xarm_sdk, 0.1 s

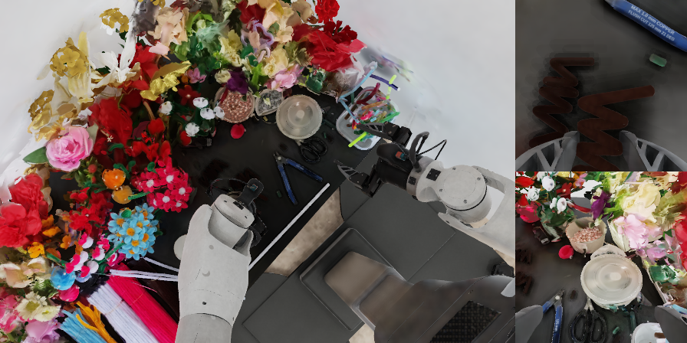R 251 -183 165, 79 15 -59, 15 -99 -5, 82. L 342 44 40, 1 -24 -97, -100 -6 0, 30. Camera 305 36 1269, 5 -5 -100, -75 -67 0
right.set_servo_cartesian([251.3, -182.6, 164.5, -174.9, -53.8, 4.7])
right.set_gripper_position(850)
left.set_servo_cartesian([341.9, 43.8, 40.0, 179.8, -13.8, -86.5])
left.set_gripper_position(311)

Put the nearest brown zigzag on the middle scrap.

left.set_servo_cartesian([363.2, 34.7, 40.1, 180.0, -13.9, -86.5])
left.set_gripper_position(262)
